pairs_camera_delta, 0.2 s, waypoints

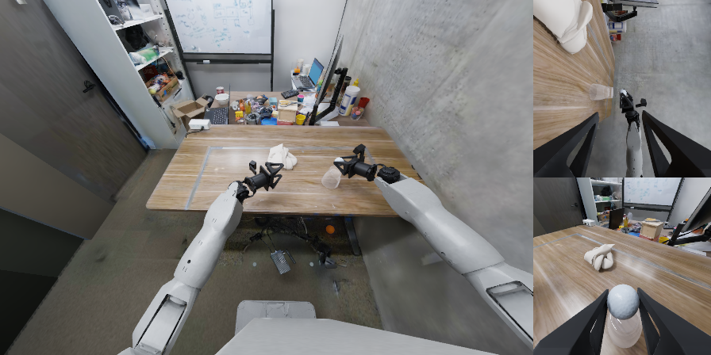R 347 -78 768, -56 -39 74, 81 -46 37, 42. L 61 -29 709, 81 -39 43, 7 -67 -74, 64. Camera 715, 0 -63 -78

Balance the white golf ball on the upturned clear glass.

R: position x=+4 y=+3 z=+4 rotation rx=+0.0 ry=+0.2 rz=+0.2 grip=-42 | L: position x=-4 y=-2 z=+1 rotation rx=+0.2 ry=-0.4 rz=+0.0 grip=+1
